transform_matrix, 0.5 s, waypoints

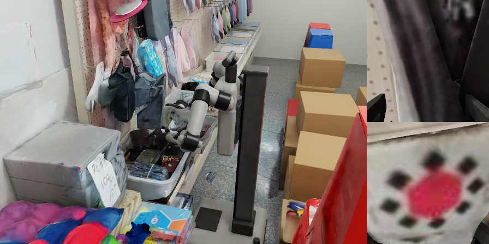R 271 -706 682, 20 -37 -91, 98 11 17, 60. L 419 104 770, 90 -7 -42, -42 3 -91, 61. Camera -287 1737 1750, 26 -86 -43, -96 -29 0
right matrix: -0.039 0.979 0.198 0.271 0.923 0.111 -0.369 -0.706 -0.383 0.169 -0.908 0.682; gripper: 0.060
left matrix: -0.076 -0.421 0.904 0.419 -0.997 0.030 -0.070 0.104 0.002 -0.906 -0.422 0.770; gripper: 0.061

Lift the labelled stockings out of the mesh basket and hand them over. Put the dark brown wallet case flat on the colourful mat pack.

right matrix: -0.039 0.982 0.187 0.267 0.919 0.109 -0.378 -0.710 -0.392 0.157 -0.907 0.684; gripper: 0.041
left matrix: -0.075 -0.425 0.902 0.419 -0.997 0.029 -0.069 0.104 0.003 -0.904 -0.426 0.771; gripper: 0.039
